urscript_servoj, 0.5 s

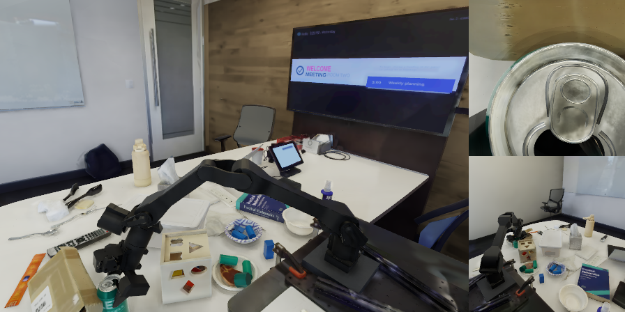R joints 44 157 117 -27 -20 -37, 372 447 84, 2 50 -86, 100 -7 -2, 60. Camera -179 566 636, 68 -65 -33, -68 -73 4
servoj([0.7751, 2.7415, 2.0445, -0.4775, -0.3505, -0.6538])
rq_move(77)

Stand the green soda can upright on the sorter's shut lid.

servoj([0.7737, 2.7036, 2.0392, -0.5107, -0.3510, -0.6549])
rq_move(93)
